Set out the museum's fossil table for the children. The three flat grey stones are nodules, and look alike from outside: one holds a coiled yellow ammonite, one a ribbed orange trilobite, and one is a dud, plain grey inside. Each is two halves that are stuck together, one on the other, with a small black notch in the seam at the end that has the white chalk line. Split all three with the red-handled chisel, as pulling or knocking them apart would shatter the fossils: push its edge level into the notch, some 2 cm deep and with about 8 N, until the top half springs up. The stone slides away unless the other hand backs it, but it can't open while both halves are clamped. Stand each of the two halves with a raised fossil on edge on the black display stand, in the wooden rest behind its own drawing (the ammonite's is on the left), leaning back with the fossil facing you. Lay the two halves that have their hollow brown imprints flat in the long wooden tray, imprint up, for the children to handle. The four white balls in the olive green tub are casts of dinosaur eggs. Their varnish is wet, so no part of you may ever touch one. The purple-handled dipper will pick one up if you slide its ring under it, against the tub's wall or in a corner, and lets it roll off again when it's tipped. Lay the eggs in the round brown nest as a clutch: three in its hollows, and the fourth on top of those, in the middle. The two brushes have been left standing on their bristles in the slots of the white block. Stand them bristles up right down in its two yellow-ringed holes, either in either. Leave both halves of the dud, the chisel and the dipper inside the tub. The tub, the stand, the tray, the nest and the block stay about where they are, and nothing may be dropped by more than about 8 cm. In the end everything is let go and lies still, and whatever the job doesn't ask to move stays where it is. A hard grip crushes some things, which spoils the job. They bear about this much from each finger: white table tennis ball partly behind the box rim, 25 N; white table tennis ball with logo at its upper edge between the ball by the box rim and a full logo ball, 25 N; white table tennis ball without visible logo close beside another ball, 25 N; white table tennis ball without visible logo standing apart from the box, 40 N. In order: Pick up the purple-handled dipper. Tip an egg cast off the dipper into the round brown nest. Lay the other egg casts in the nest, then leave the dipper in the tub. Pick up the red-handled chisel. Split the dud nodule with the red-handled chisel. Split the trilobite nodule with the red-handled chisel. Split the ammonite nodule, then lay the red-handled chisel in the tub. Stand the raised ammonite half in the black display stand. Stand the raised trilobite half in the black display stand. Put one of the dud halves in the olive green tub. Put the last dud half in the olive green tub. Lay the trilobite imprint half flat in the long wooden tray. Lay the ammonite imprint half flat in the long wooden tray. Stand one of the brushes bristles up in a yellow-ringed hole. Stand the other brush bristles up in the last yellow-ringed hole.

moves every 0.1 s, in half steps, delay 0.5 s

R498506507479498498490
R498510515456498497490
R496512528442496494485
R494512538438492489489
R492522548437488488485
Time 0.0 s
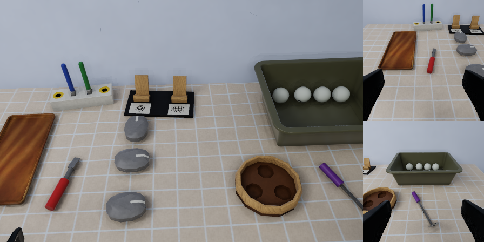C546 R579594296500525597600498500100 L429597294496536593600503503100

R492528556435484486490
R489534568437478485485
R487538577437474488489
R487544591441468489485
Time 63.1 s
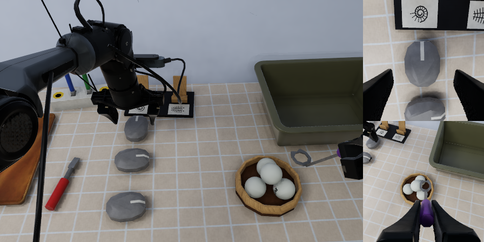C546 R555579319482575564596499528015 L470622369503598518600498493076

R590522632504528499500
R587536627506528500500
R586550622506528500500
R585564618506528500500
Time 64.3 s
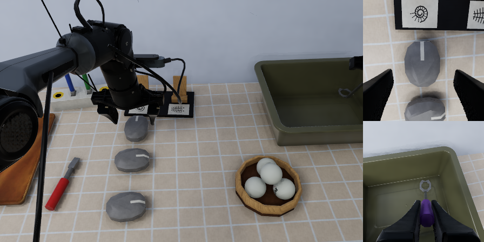C546 R593599376511575565599499485015 L470622369503598518600498493076

R496570449446504512500
R497590440443502512500
R495606436440502512500
R495612439444502511500
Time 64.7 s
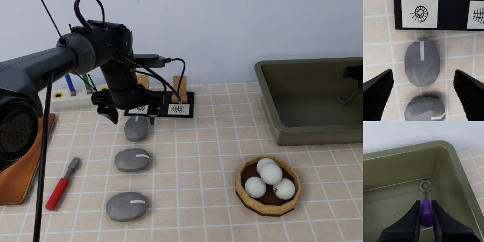C546 R595606379512577562598499482015 L470622369503598518600498493076

R495618442447502511500
R496616446453502508500
R499600455460502507500
R501562469476502503500
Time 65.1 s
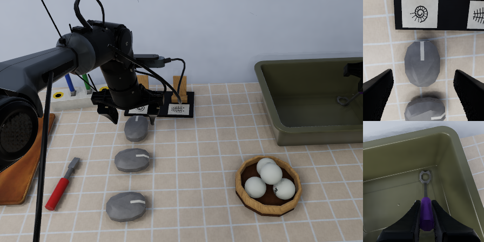C546 R594607376509587548598500482015 L470622369503598518600498493076

R502534479487502504500
R503526483491502502514
R503526483491502502513
R505524485491502502507
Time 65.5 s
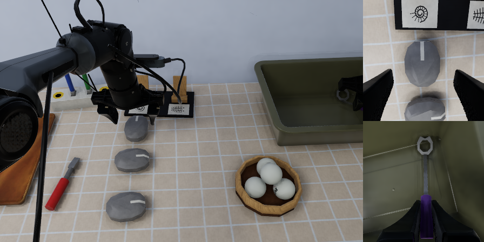C546 R593620370505596528598500482015 L470622369503598518600498493076

R505522485493502501500
R505516487493502501500
R503510492
R505458509511502498500
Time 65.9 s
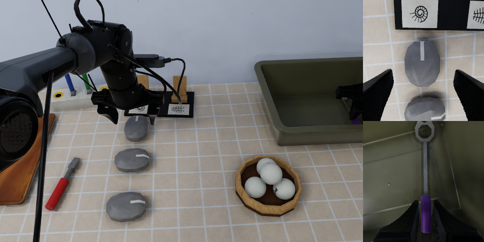C546 R593622370505597526598500482027 L470622369503598518600498493076

R506408524526500495500
R506386530531500493500
R507384534534500493500
R507414529527502494500
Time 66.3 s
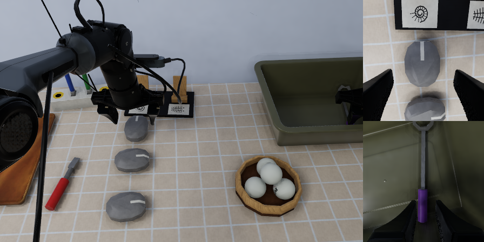C546 R594624368504597522598500481027 L470622369503598518600498493076

R506436524520500495500
R505458520513500496500
R505468517511500498500
R504472516511502498500
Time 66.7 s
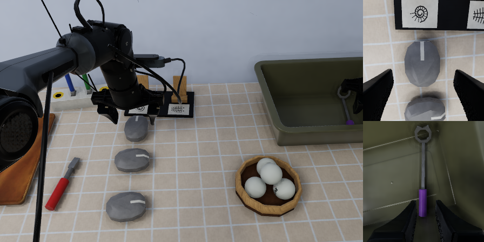C546 R594612370506595532598500481027 L470622369503598518600498493076

R504474513510502496500
R504474513509502498500
R502476514509500498500
R501480513509500498500
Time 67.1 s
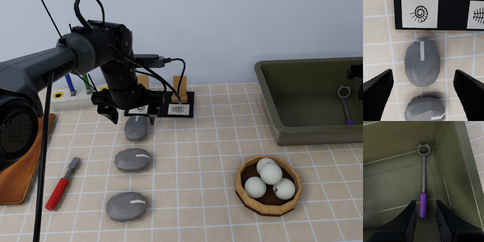C546 R594607371507593536598500481027 L470622369503598518600498493076

R501484510507500499500
R500490506
R498496504
hold
